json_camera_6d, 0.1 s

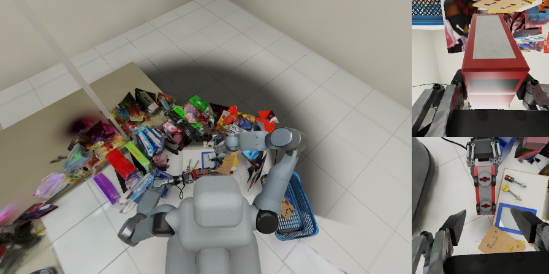R 35 186 1329, -42 55 72, -31 -84 45, 69. L -46 263 1418, 95 -23 21, -30 -84 45, 50. Camera 1647, -1 -47 -88
{"right": {"position": [0.035, 0.186, 1.329], "rotation": [-0.852, 0.033, -0.523, -0.310, -0.837, 0.451], "gripper": 0.069}, "left": {"position": [-0.046, 0.263, 1.418], "rotation": [-0.077, 0.489, 0.869, -0.302, -0.842, 0.447], "gripper": 0.050}}

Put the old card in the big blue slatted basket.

{"right": {"position": [0.028, 0.193, 1.338], "rotation": [-0.852, 0.032, -0.522, -0.308, -0.837, 0.452], "gripper": 0.068}, "left": {"position": [-0.046, 0.263, 1.418], "rotation": [-0.077, 0.489, 0.869, -0.302, -0.842, 0.447], "gripper": 0.009}}
